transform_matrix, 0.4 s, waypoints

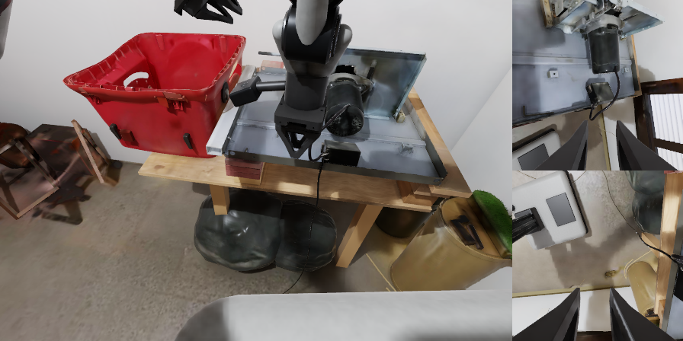R 392 -12 350, 0 0 -100, 95 -31 0, 24. L 606 97 499, 33 -69 -65, -28 -72 63, 23. Base. Camera 62 63 629, 70 -1 -71, -2 -100 0
right matrix: 0.314 0.950 -0.003 0.392 0.950 -0.314 0.000 -0.012 -0.001 -0.003 -1.000 0.350; gripper: 0.024
left matrix: 0.902 -0.281 0.327 0.606 0.024 -0.724 -0.689 0.097 0.430 0.630 -0.647 0.499; gripper: 0.023
base: 0.000 0.000 0.000

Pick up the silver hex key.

right matrix: 0.301 0.954 0.003 0.391 0.954 -0.301 0.002 -0.012 0.003 0.002 -1.000 0.350
left matrix: 0.899 -0.286 0.333 0.606 0.027 -0.721 -0.693 0.097 0.438 0.631 -0.640 0.499; gripper: 0.024
base: 0.020 0.004 0.005
